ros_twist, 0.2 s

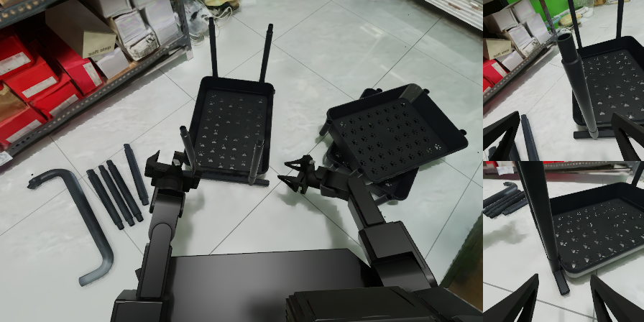R 457 -115 182, 47 79 -39, 84 -53 -7, 56. L 452 228 313, 94 -1 -34, -13 -94 -31, 99. Camera 131 85 951, 43 -6 -90, -6 -100 4

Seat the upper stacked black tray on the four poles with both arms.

right_twist: {linear: {x: 0.032, y: -0.146, z: 0.063}, angular: {x: -0.37, y: 0.33, z: -0.41}}
right_gripper: {position: 0.056}
left_twist: {linear: {x: 0.000, y: 0.000, z: 0.000}, angular: {x: 0.00, y: 0.00, z: 0.00}}
left_gripper: {position: 0.099}
